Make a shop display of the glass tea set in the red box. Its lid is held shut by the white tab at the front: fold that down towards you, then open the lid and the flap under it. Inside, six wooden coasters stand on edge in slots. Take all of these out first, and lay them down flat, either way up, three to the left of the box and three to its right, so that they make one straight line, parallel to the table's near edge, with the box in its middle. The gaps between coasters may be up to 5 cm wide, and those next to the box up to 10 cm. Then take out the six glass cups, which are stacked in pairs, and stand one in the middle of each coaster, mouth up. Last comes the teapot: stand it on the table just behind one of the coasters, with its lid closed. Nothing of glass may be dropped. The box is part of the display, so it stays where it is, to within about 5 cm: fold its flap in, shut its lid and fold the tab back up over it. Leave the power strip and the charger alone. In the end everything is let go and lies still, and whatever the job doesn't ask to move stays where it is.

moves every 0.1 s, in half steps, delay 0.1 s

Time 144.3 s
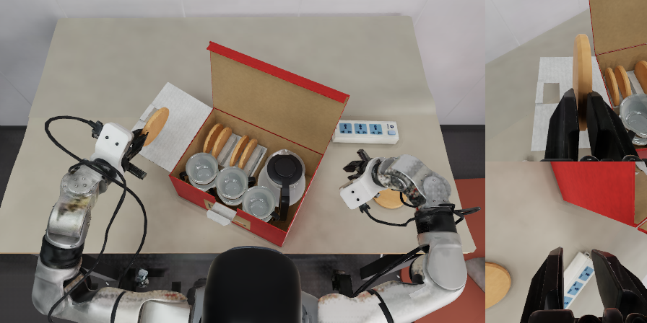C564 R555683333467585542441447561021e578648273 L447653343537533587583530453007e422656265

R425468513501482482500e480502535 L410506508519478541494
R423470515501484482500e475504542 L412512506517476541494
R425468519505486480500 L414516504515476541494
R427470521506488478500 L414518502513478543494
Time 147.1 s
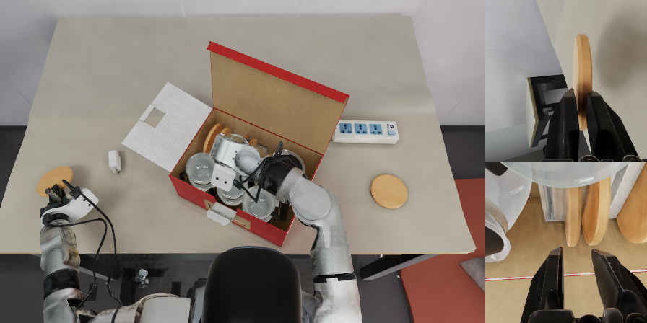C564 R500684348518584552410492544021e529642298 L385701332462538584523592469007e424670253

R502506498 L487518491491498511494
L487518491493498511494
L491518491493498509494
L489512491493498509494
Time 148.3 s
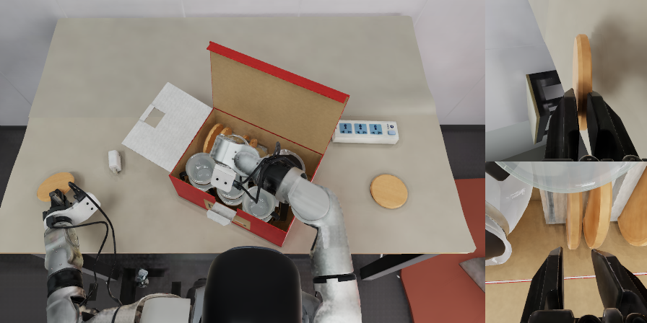C564 R501685348518584551411492545021e529641298 L383705331459540582519592465007e424671254

hold
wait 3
R502524500 L500514500
R504550498 L500528500500498502494
R504552498 L490532497494498498516
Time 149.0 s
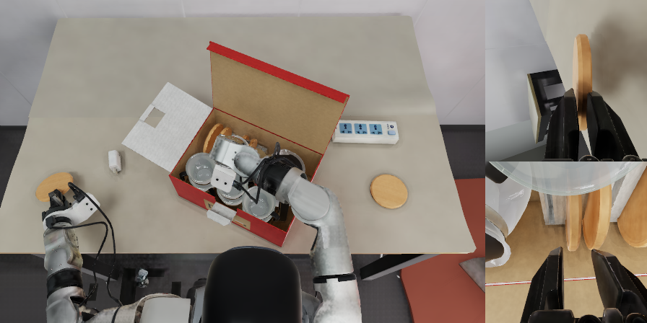C564 R501686348518584551411492545021e529641298 L383705331458539582519592466007e424671255

R500538500 L481528493486500495516
R498520502500498500479 L485522491475500488519
R500514500500498500479 L495522492469500482510
R504506502500500500493 L505524492464500478513
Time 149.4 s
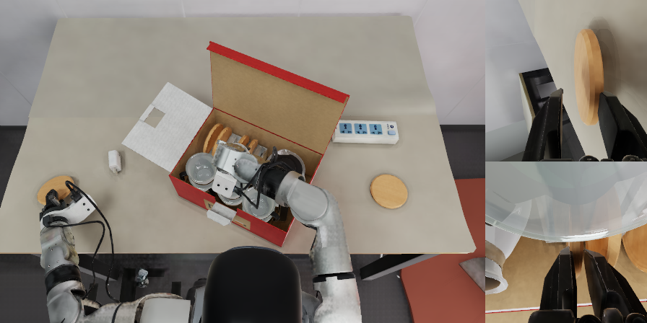C564 R500692348517585550411492544008e529644298 L380709330459547578521588458027e424671258

R502502502500500500494 L508524493464500476509
R504474500500500498494 L514520475469500480505
R504446500500500498494 L523514454475500484500
R513404491498496506494 L546476467490504475500
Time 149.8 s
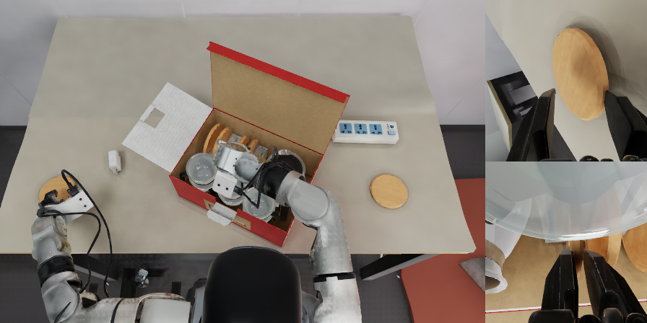C564 R501689348517585550410492544007e532642298 L381713325466568565530573439037e423666259

R523384482495494514494 L562432498509506461500
R524414472491490517494 L567418519517506459500
R520444471491488517494 L568420525517504463500
R518464469491488517494e551468480 L564424526514504469500
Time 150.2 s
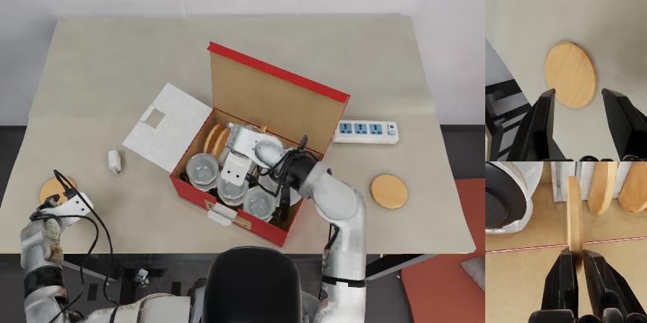C564 R507672346511586550411486543007e539633296 L390704324479571567540569439037e421660253

R508474475495490512494e533472484 L545446519510502477500e499498490
R516478473495490514494 L545448519510500477500e500502494
R528480468491488519494 L549448515508500475500
R526478472493490517494 L545454511507500479500
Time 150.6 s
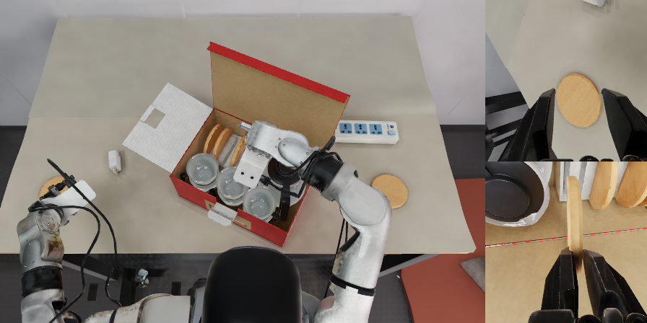C564 R512666342501588548410479540007e547629293 L399693328490569572548566443037e421658251

R524480466493486521494 L549454513506500478500
R533478462492484525494 L555452514506498476500
R549476459490484529494 L563450514506496470500
R545480457490482529494 L567450513508496467500
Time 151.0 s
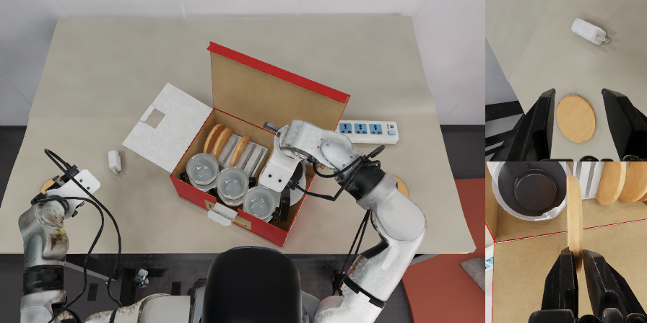C564 R522661336485589544412468536007e560629285 L409684330499567574557561445037e421656251

R549484459492484531494 L571454511508496465483
R551488458492486531494 L575458511506496464483
R554492462492488531494 L577466511504494464490
R556494468494490532494 L577470511504492464500
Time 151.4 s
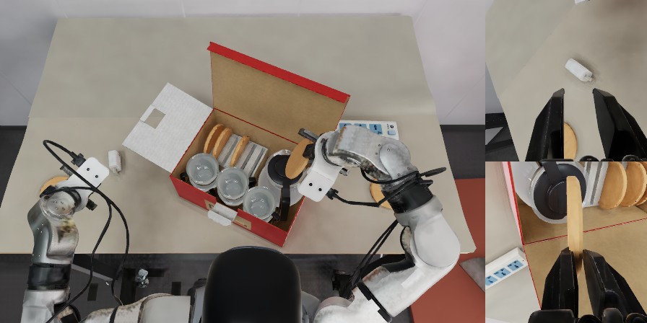C564 R534658329468587539417455533007e570631277 L422676333510562578569552450021e421656254

R558500476496494532494 L579482511502490464500
R561504484498498532494 L581490510498492464500
R562514492500504530494 L581502510494492466500
R564520498502510530494 L581510510490492469500
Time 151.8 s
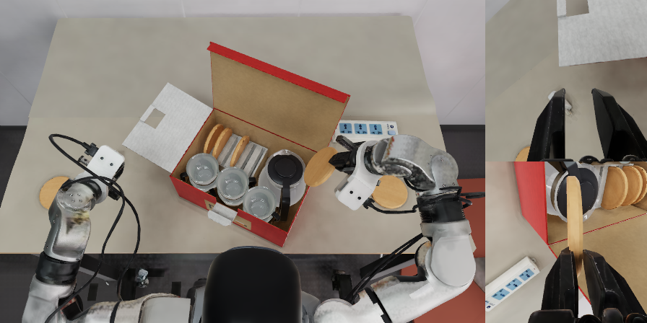C564 R545659326455582537425444535007e575635272 L434671336516557581579541455021e421655258

R560530504504514526494 L581520512486494471500
R559536508506516524494 L581526514484496473500
R555546510507518522494 L577530519482496477500e516514563
R555552512507520520494 L576534521481494481500e523522571
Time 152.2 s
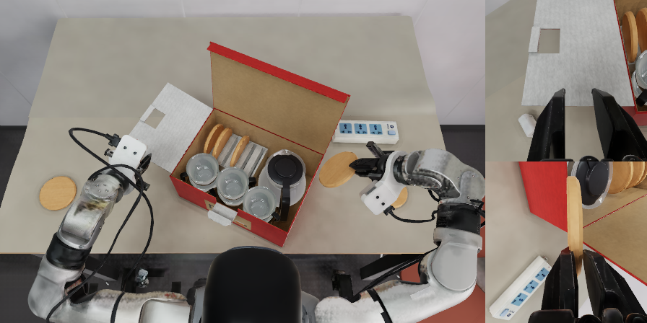C564 R556666326447574542438433541007e577639270 L449669340523554581586528457021e423654267

R549556511509520517494 L574542523479496485500
R545558509511520515494 L572546523475498490500
R538564503511520513494 L572540529477500492500
R536564502513520513494 L572536531479500491500
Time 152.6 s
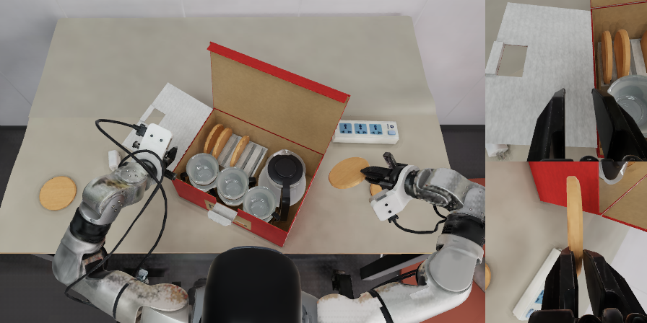C564 R566678328446565553453424545007e579646269 L464673347526559576589517457021e429658281

R532566500517520515494 L570538531478500494500
R526566500519518515494 L570534533480502495500
R516538501513512509494 L548522521486504497500
R510532503515512509494 L539520519486502499500
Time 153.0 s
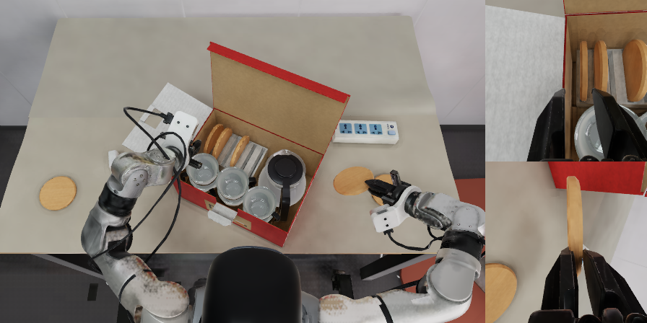C564 R571689327448557563464418544007e581651265 L474678352528566570589509456021e437659291

R506538500515514513494 L540516521488502501500
R510548495513514511494 L546514523488504499500
R504526502511510507494 L529510516492502501500
R504520502509508507494 L527510512492504501500
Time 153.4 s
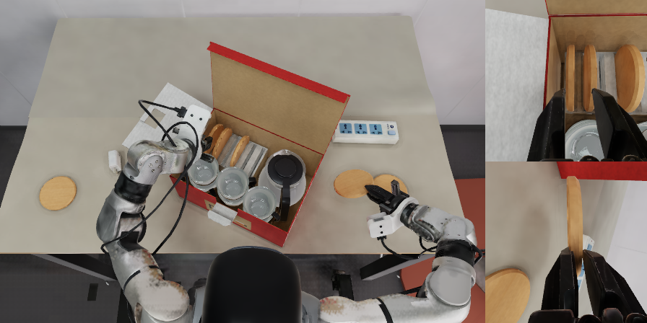C564 R572697327450548572473412540007e582654263 L479682355528571565590505456021e443658296

R502522498509510507494 L529510510490506501500e521478515
R504524496509510507494 L529510508490506501500e521476515
R504520498507508508494 L525510508492504501500
R504516500507508508494 L524508506492504499500
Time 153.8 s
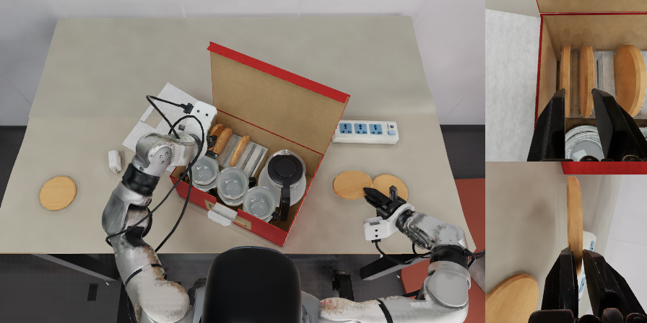C564 R572700327452543576478410537007e582657262 L481685357527575560589504455021e446656298

R504520496504508506494 L529504508494506498500
R508520493504508504494 L525502508494506498500
R502516496504506506494 L522502506496506500500
R502512496502504504494 L518496505
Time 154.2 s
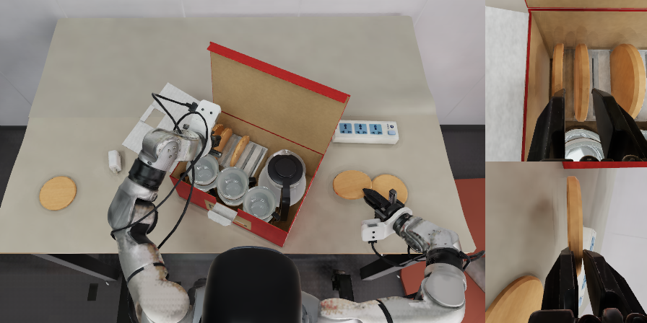C564 R573702328454539580482408534007e581659262 L483687358528578556589500454021e448655299

R504508496 L518492503
R504506494 L518488503
R502506494 L518488501
R502506494 L518488501
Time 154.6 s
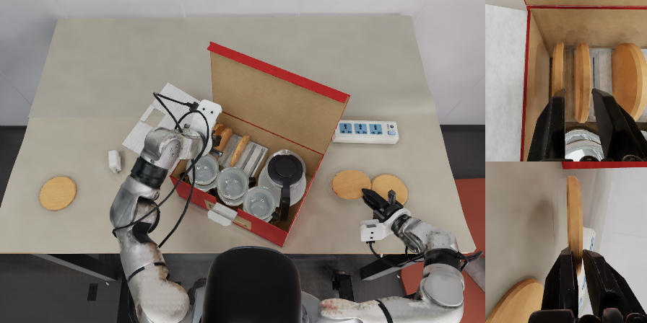C564 R572703328454537581483407533007e581659261 L483688358528579555589500454021e449654300

R502506494 L518488501
R502504496 L514490501
L508494501
L504498500
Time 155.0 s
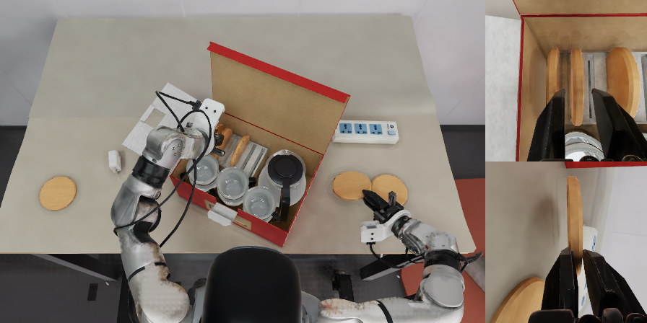C564 R573703327454537581483407534007e581660261 L485687358529578555588501452021e450654300

hold
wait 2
R498516500 L500524498
R498532500 L500548496500498500500
R496532498494500496516 L500548498
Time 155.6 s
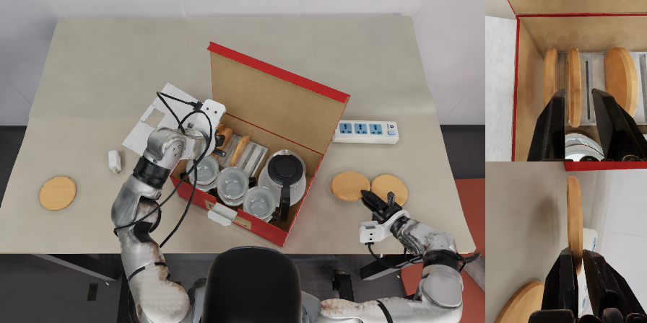C564 R572705327453536581485407533007e581660261 L486689358530578555588500452021e450655300

R494524494487500491516 L500532500
R494516494479500485520 L500516502500500500480
R496514496471500484511 L498514500500500500480
R502514496467500480513 L500508498498500500492
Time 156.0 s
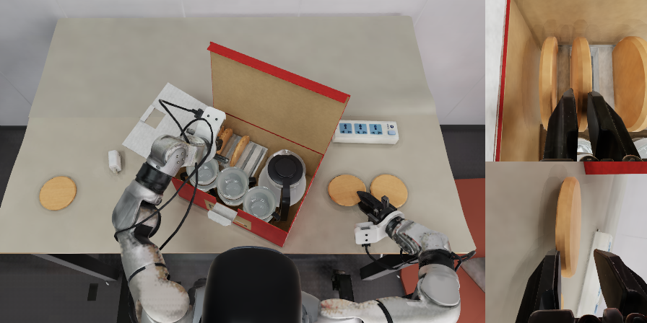C564 R571709327456546577479411541027e581661262 L485694358528578556589501454008e449659299

R502512498467500480509 L504504496498502498494
R513508479471502484505 L504476494496502498494
R521504462475502488500 L504446494496502498494
R500464472482490499500 L501408486505504492494
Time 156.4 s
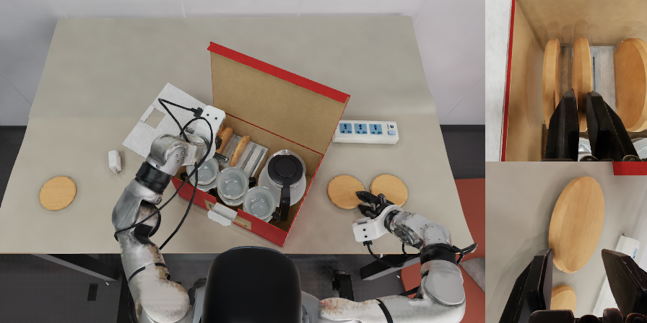C564 R573711324463566566469425558038e581656262 L485690358528578556588502453007e448656299

R469432488485476513500 L501388480513508485494
R441404510489476519500 L498388468523514480494
R433400521491484517500 L495396462531516478494
R429414523493492517500 L485412459537516477494
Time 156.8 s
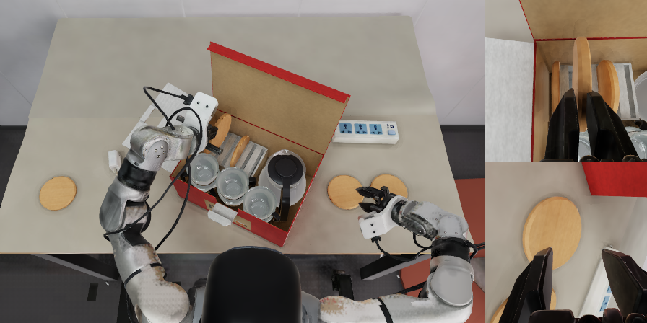C564 R567698324452567557467427559038e581652263 L483673356536569563587500450007e444652297

R433430523493496515500 L481422459539516481494
R442440524495500512500 L471428462541512485494
R442442526497502512500 L462432467541510491494
R442446528497506512500 L446444476540502501494
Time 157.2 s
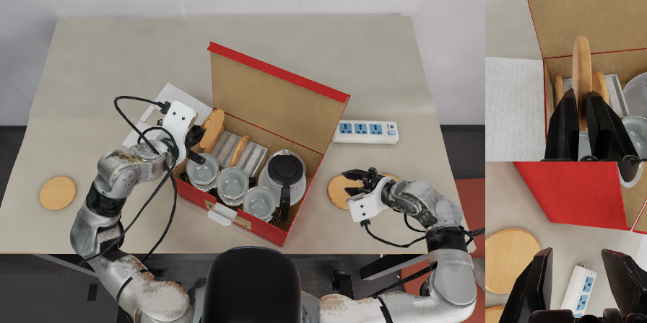C564 R556686329446565553471426561038e581648264 L478662349546551572583504444007e433653287

R438448530497508514500 L437450482539498507494
R434452533497512516500e495506514 L431460487535494514494
R432456533499514516500e495508518 L425464491535490518494
R430458535499520518490 L423470495532488522494
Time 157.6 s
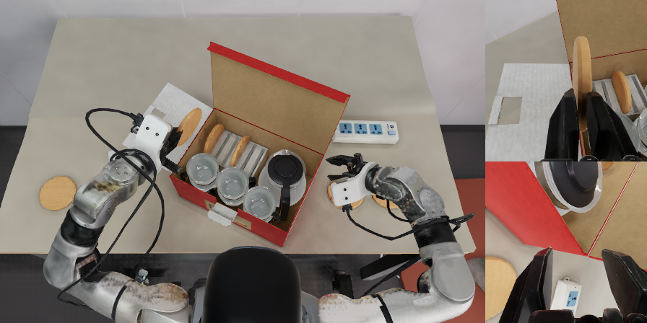C564 R544678335443561555482425564038e580648268 L464656345541538583583521449007e425653274

R430462537499524520490 L420472496532486524494
R427474539500530524487 L418472498532486528494
R427482539500534524491 L416476498530484530494
R430492537500538524495 L414480498528484534494
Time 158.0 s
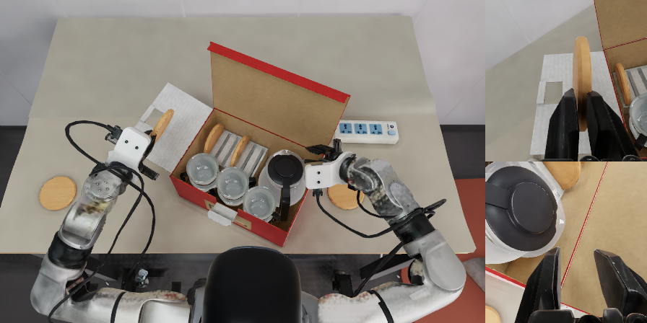C564 R533674340445555563500425566024e578650272 L452656344531533589582537457007e422655265

R436500534498540524500 L414490496525482536494
R442508530498542522500 L413502492521482537494
R446508528498542522500 L417508490519484539494
R452508525499542520500 L419516488515486541494
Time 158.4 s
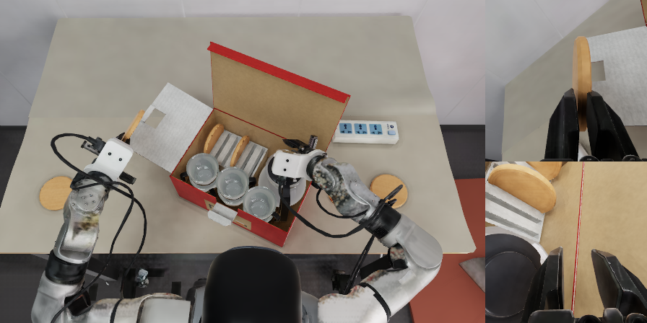C564 R520675346453549574527429565021e572654281 L438658343517527595577556470007e422660259

R454504525500542522500 L425522487513488541494
R453500523499542520500 L429532485509488541494
R453498523499544520500e417552542 L433540481505490540494
R463498521497546520500e410550534 L440548478501494540494
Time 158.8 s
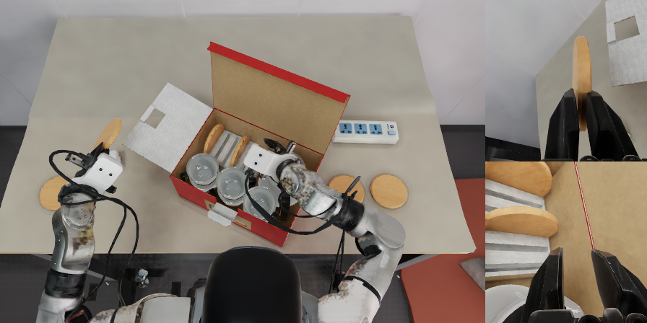C564 R508679350467546583554437556021e559663290 L424664340504523597562575480007e422665251

R467492520497546520500 L446552476499496540494
R477490518495546520500 L454560475495498540494
R475494510493542521500 L460566473491498539494
R485492509493544521500 L466572474489500537494
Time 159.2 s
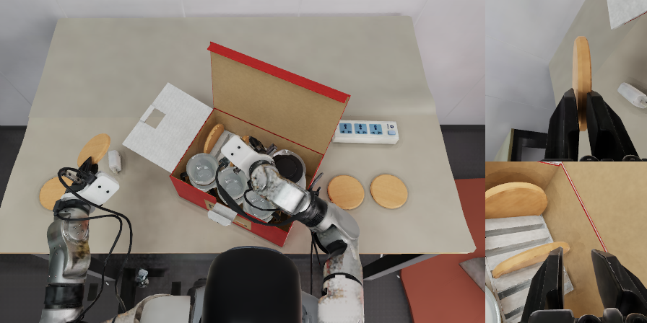C564 R501679352483546587575449542021e542670294 L416674336497525597545587479007e423667245

R488494505491542521500 L468576474486500535494
R494494504489542521500 L472580474486502533494
R498494506491542519500 L476582474484502533494
R496496504491540519500 L480582475482502533494
